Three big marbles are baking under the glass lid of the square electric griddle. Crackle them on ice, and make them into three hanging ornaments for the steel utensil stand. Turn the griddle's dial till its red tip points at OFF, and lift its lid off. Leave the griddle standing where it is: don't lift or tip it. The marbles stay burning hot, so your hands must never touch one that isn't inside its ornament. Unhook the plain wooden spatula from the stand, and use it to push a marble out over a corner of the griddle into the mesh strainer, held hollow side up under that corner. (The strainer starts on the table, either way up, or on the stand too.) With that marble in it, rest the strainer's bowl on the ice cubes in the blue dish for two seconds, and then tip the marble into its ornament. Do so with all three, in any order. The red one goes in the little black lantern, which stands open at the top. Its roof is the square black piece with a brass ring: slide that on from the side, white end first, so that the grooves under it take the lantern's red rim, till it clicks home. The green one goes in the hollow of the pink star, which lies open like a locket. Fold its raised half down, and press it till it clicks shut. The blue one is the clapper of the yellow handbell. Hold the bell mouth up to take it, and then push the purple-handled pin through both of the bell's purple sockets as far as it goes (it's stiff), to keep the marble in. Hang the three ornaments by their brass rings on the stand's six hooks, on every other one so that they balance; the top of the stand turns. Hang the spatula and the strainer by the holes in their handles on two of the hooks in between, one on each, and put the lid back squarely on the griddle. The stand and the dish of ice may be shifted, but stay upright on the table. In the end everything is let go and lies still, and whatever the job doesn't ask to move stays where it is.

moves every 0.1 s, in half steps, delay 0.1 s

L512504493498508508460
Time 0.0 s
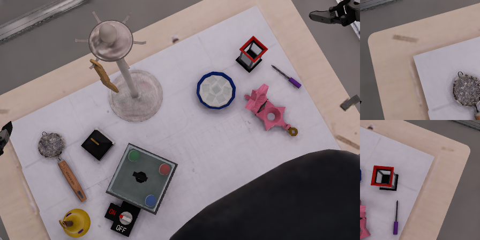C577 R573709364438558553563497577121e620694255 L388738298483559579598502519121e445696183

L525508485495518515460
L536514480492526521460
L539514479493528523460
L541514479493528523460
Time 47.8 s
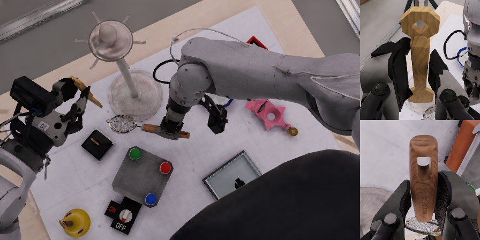C577 R489772299473589462485457411023e566670298 L454696309552524582585500447014e428685178

R508520521536480495490
R503518517535480497490
R501518512534482498490
R503518512537482497490
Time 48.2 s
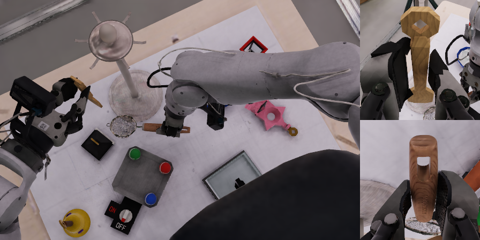C577 R490777304478596483495481402023e561663300 L454696309552524582585500447014e428685178

R505518509537482497490
R502516505537484497490
R502514501537484497490
R503512488528486498490
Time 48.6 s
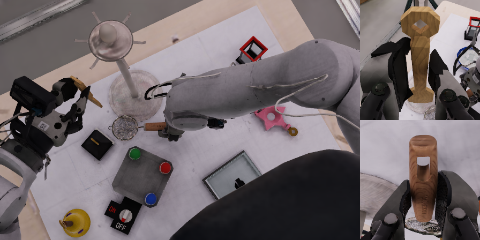C577 R491780306480598507504508400023e554657300 L454696309552524582585500447014e428685178

R507508477521490499490
R510504465512494499490e469480490
R513502453e471476491 Le492494498
R508498473 L508512488500492500490e502500477
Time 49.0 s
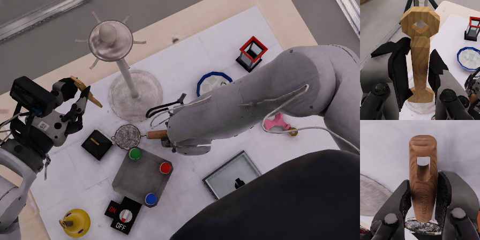C577 R493782299481597515508517402023e549654298 L454696309552524582585500447014e429685176

R503498493 L515526474500484500490
R498498504 L527546457498478499490
Re471480486 L527554453498474499490
Re464476483 L526542464499482497490
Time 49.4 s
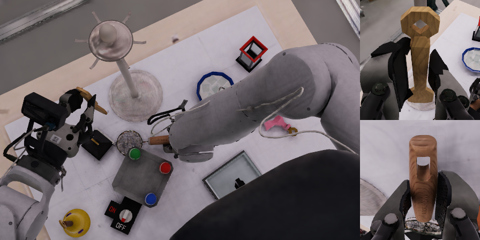C577 R494782298481597514508515402023e546652297 L457703304538524590592501461014e432687168

R497496505 L526540464497482496490
R496498503 L529544458499476497490
L534546456497480496490
Re479488488 L537546454497482496490
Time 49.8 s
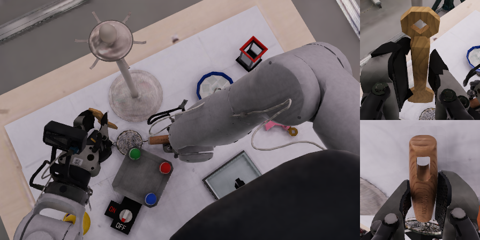C577 R494781298481597515509517402023e542649295 L462711296524524594597499475014e441689158

Re477486487 L534542452498478499490
R498496504 L538546452496480498490
L536542453497480496490
L531540457497480496490
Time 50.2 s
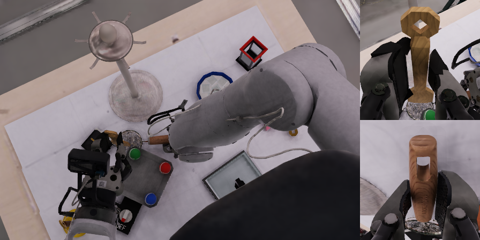C577 R494781299481597515509517402023e540648294 L467718288508524597600499492014e450689149

L530538461497484496490
L523528469499488497490
L515530478498488499490
L511530485498490499490
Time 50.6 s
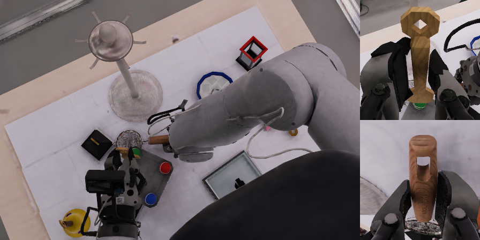C577 R494781298481597515509517402023e540648294 L471723282498524597600498502014e457689145

L510526487498492499490
L507522490497494501490
L506520492498494499490
L504518491498494499490
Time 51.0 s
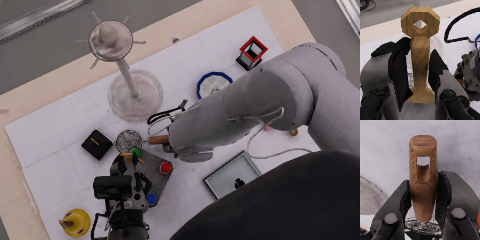C577 R494781298481597515509517402023e540648294 L472727281493524597600498507014e461690144

Re492496494 L507518490498494499490
Re492496494 L506518492
L505514494498498499490
L502508496e512500497
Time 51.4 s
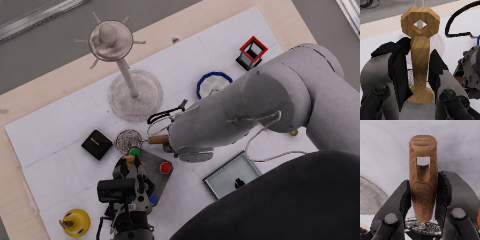C577 R494781299481597515509517402023e539648293 L473729279491525596599498510014e463690144

L501504498
L497504496
L497504496
L499504497
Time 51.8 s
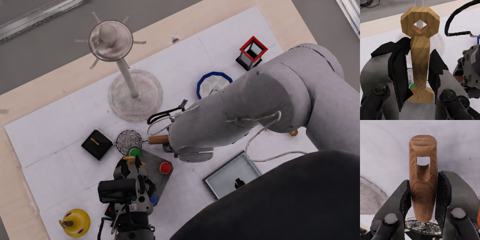C577 R494781299481597515509517402023e539648293 L473730279490525596599497511014e465690144

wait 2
L496516503
L497530507
L496536509
L495534511499498502490
L495528511
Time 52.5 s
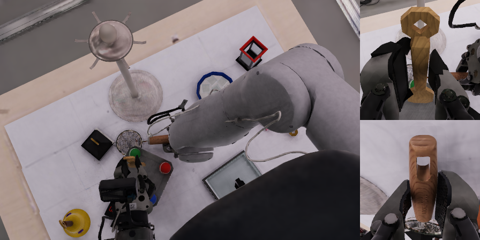C577 R494781299481597515509517402023e539648293 L472736280490526596599498511014e465692146

L496520514
L496512518
L494504522
L493500523
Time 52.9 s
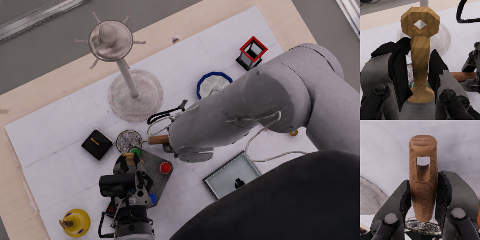C577 R494781299481597515509517402023e539648293 L471739283489526596599499511014e466694149

L493500523
L492500521
L491500518
L493500514
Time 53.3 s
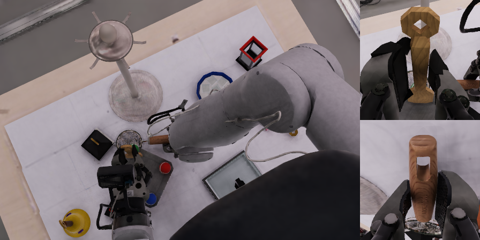C577 R494781299481597515509517402023e539648293 L470739287490526596599499511014e466695152

L493500514
L493500514
L492500516
L495500511
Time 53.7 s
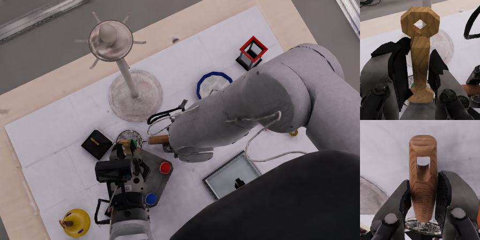C577 R494781299481597515509517402023e539648293 L469739289490526596599499511014e465696154

L497500505
hold
hold
hold
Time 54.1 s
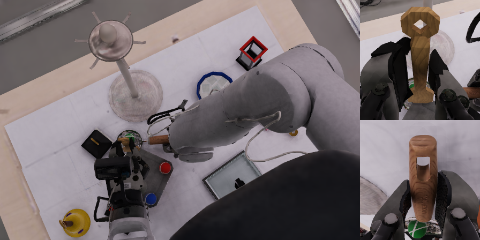C577 R494781299481597515509517402023e539647293 L469739290489525596599498511014e465696154

hold
R491500520 L501480494
R483498541 L504458486
R481476553498502508490 L507442481
R484456548498502514490 L508442479
R511444527498510514490 L504464486
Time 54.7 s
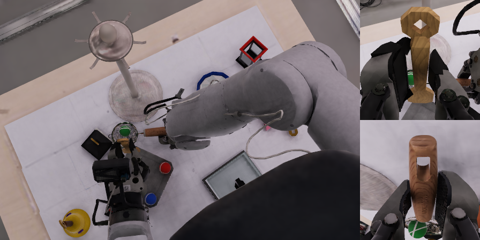C577 R491779305477597513509515402023e540646295 L470731288490526596599498511014e465695151

R533440505495514511490 L501486494
R547442489492516507490
R528462498497510505490e520458514
R538478498496514503490e523472513
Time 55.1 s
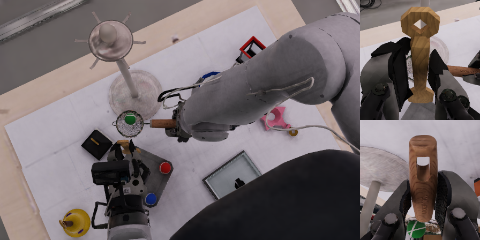C577 R496767306471595512498512401023e548635301 L470728287490525596599498511014e464694150

R559484497497522501490
R572482497496526500490
R572490498496528500490
R576496503496530498490
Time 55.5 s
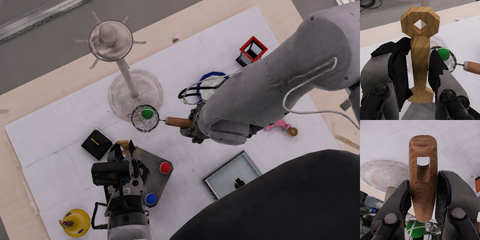C577 R508764305473595515482510402023e555631304 L470728287490525596599498511014e464693149

R561502502497524496490
R560504504497528496490
R565508507498534495490
R547508503497522496490
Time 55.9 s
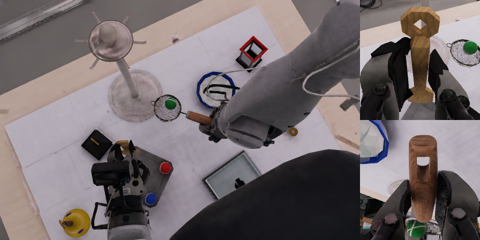C577 R522765306479596519462510408023e563631307 L470728287490525596599498511014e464693149

R543510503497522496490
R552510507498532495490
R539510503498524495490
R530510501498522495490
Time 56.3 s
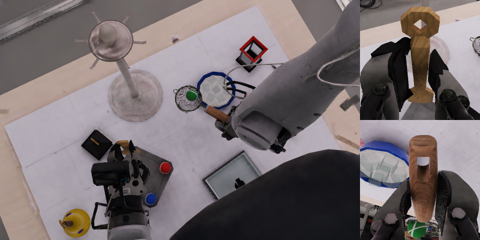C577 R530767307486597521448510415023e569633308 L470728287490525596599498511014e464693149

R533512505500526496490
R531510506500522496490
R522512504500522496490
R517512506500524496490
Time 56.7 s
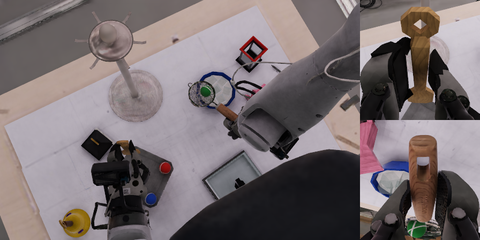C577 R536768308493597523435513425023e572636309 L470728287490525596599498511014e464693149

R518514504500522496490
R514510504499514497490
R508510502501514498490
R506512501502516496490
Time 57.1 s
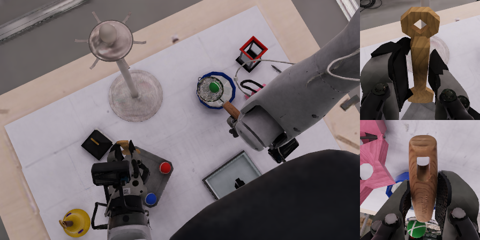C577 R538770309498597523426515434023e574639309 L470728287490525596599498511014e464693149

R504516500500516496490
R505516503500516496490
R504510502501510498490
R501506498
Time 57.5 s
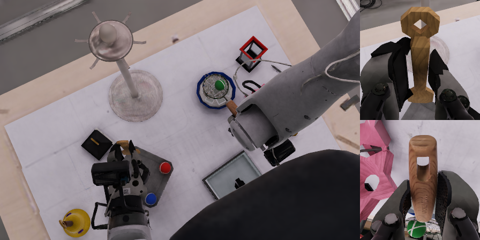C577 R539773309503597524421517441023e574642309 L470728287490525596599498511014e464693149

Re489496499
Re489494499
R500498504
R500498504
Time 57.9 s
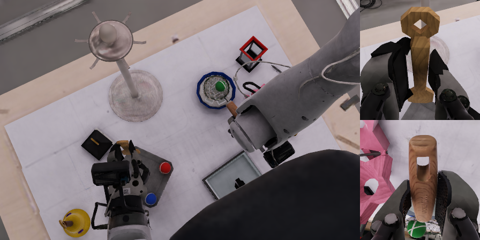C577 R539773308503597523421516442023e573642309 L470728287489525596599498511014e464693149

hold
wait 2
R499504502
R499506502
R500508500
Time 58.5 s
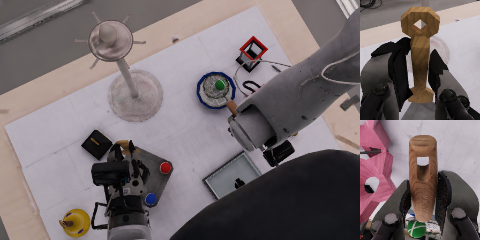C577 R539774309503597524420517442023e573642309 L470728287489525596599498511014e464693149

R501508498
R501510498
R501510498e481500498
R501508498e479498497
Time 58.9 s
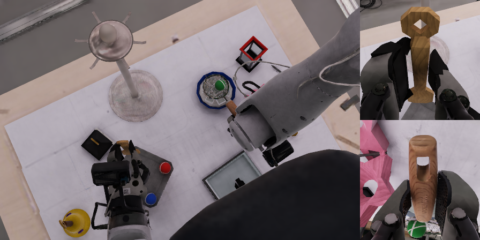C577 R539775309502597524420516442023e572643308 L470728287489525596599498511014e464693149

R500500500
R500500500
hold
hold
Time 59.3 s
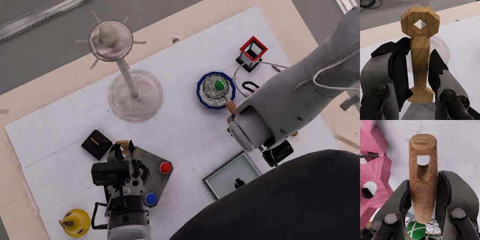C577 R539775309503597524421517442023e570643308 L470728287489525596599498511014e464693149

hold
R501504498
hold
hold
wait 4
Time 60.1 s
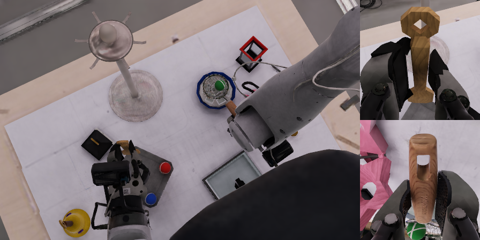C577 R539776309503597524421517442023e570643308 L470728287489525596599498511014e464693149

hold
hold
hold
hold
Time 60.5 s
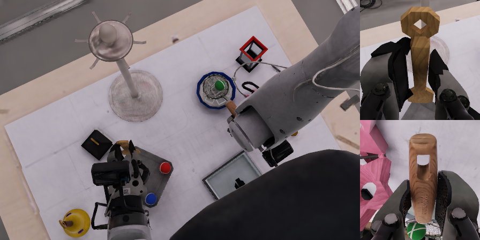C577 R539776309503597524420517442023e570643308 L470728287489525596599498511014e464693149

hold
hold
hold
hold
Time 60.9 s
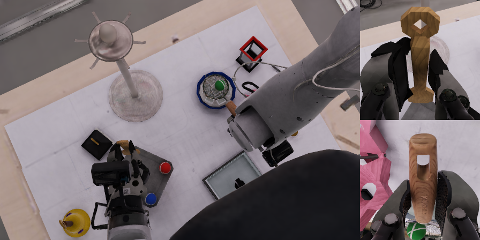C577 R539776309503597524421517442023e570643308 L470728287489525596599498511014e464693149

hold
hold
hold
hold
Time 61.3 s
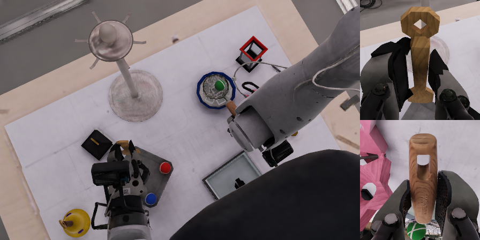C577 R539776309503597524421517442023e570643308 L470728287489525596599498511014e464693149

hold
hold
hold
hold
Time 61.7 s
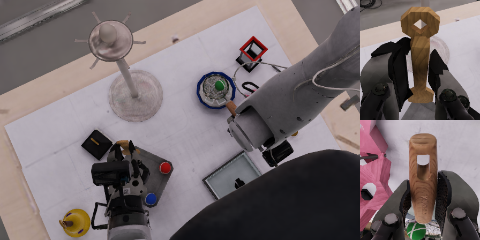C577 R539776309503597524421517442023e570643308 L470728287489525596599498511014e464693149

hold
hold
R500480500500504500490
R500460500499506502490
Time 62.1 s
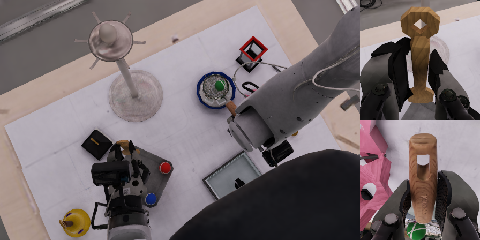C577 R540775308504597523420517442023e571642308 L470728287489525596599498511014e464693149

R497456507501518507490
R497462512502532510490
R499466511500538509490
R500466513498538510490e534480503
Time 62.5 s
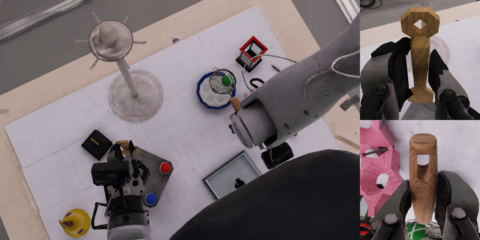C577 R540768308504597522410513458023e577638309 L470728287489525596599498511014e464693149

R500464518499538511490e530476501
R502462523502538510490
R505464522500538509490
R507464523498538508490
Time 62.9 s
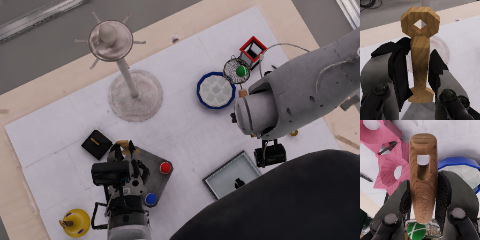C577 R542761311504598520401507484023e584635310 L470728287489525596599498511014e464693149

R507464523501540507490
R507464523501540507490e528478498
R509466524498538508490e526474497
R510466531501536507490
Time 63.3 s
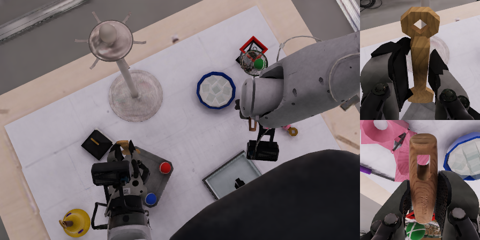C577 R544755314505599516401502513023e592633309 L470728287489525596599498511014e464693149

R512468530501538507490
R510468527501540507490
R511470527501540507490
R511472527501538507490
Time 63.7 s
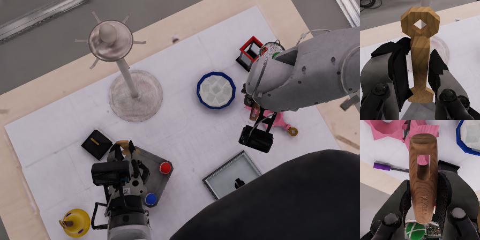C577 R546750318505599515408499540023e598630308 L470728287489525596599498511014e464693149

R513474528501538507490
R512474530501540507490
R514476531502540505490
R513478533500540504490
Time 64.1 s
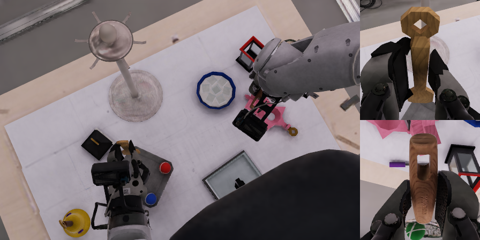C577 R549746322505599512423496564023e604629306 L470728287489525596599498511014e464693149

R514480531500538504490
R513482533502538505490
R514484531502540505490
R514486531502540505490
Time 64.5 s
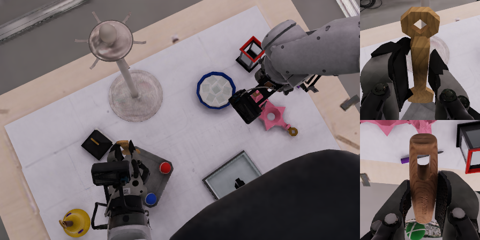C577 R552743327505599510444495583023e607629305 L470728287489525596599498511014e464693149

R514488531503538504490e521512492
R514490531501540503490e521516492
R514496527500540504490
R514498527500540504490
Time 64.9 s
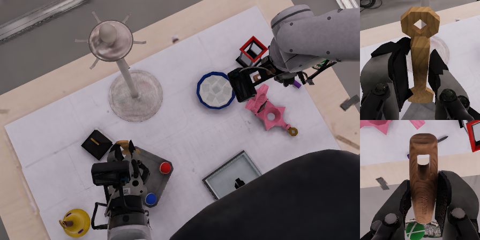C577 R555742332505599509470493595023e610631304 L470728287489525596599498511014e464693149

R515500525500540504490
R514502527501538503490
R514506527501538503490
R512508526501540503490
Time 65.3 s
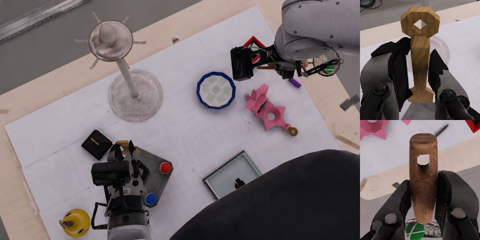C577 R557742336505600507498493600023e612633304 L470728287489525596599498511014e464693149

R513510524501540503490
R511512523501538503490e505522498
R509516522503538504490e505526498
R508520519503540504490
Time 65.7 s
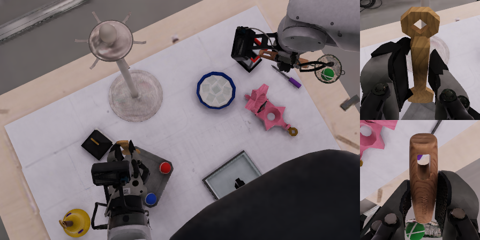C577 R559745340504600507526492596023e611636304 L470728287489525596599498511014e464693149

R508522519501540503490
R506522520501538503490
R504526520503538504490
R503528517503538504490
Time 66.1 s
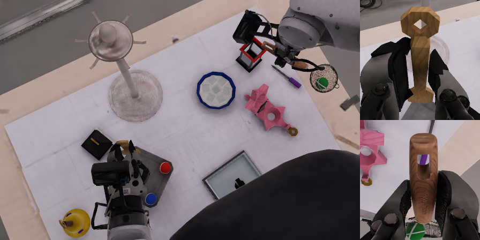C577 R560750344504600507553492585023e610640304 L470728287489525596599498511014e464693149

R501532516501538503490
R499532515503538504490
R499534515503538504490e493536497
R498536513503538504490e493540497
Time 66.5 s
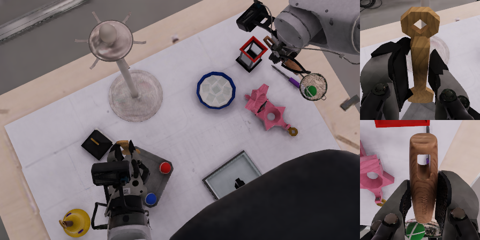C577 R561756347504600507572492569023e609644304 L470728287489525596599498511014e464693149

R498540510503538504490
R497538507503536504490
R497524505501522503490
R496518505501518503490
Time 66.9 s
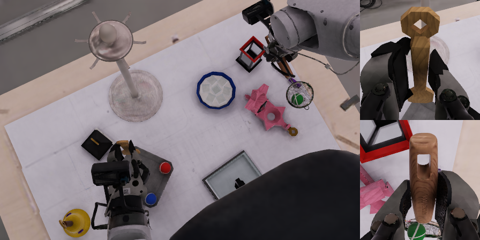C577 R561764348503600508588493547023e607652304 L470728287489525596599498511014e464693149

R495518506504522502490
R496520505504520502490
R496516503501514503490
R498512504501514503490
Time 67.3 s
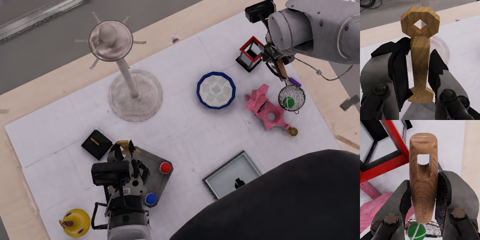C577 R560767349503600509593494535023e605655303 L470728287489525596599498511014e464693149

R498512504502518501490
R498512504504518502490
R496514503503518504490
R499508502501510503490
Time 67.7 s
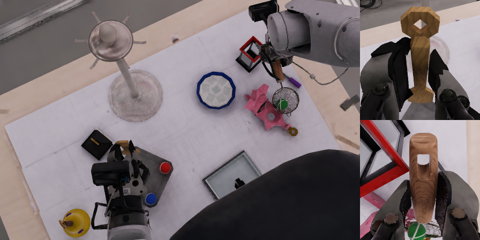C577 R560770349503599511597495523023e605657303 L470728287489525596599498511014e464693149

hold
R498496504
R498496504
R498496504
R498496504
R498496504
R498498504
hold
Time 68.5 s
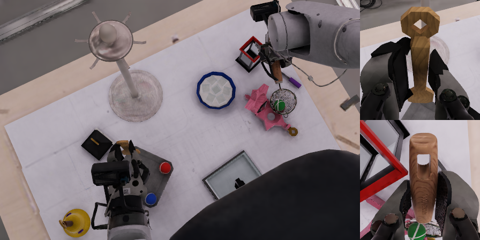C577 R560771349503599511597495522023e605658302 L470728287489525596599498511014e464693149

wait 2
R508490511507508499490
R517482519513516500490
R524476509516522503490
R528476498520528505490
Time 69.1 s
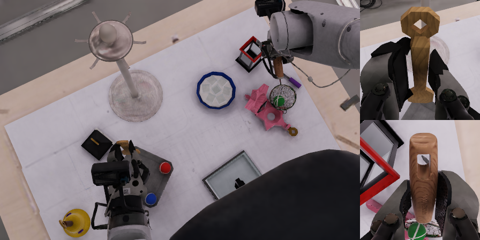C577 R562767353504598519599494512023e609657301 L470728287489525596599498511014e464693149

R530478488519530507490
R529480485518528509490
R532482484517528510490
R534484480516528512490
